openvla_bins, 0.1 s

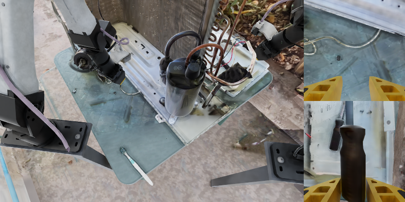R 420 -192 716, -21 14 97, 74 -63 25, 26. L -143 -89 733, 19 40 90, 81 45 -38, 29. Camera 722, -7 -45 -89

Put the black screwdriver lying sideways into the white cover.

126 127 138 125 129 125 0 126 130 135 126 124 130 75
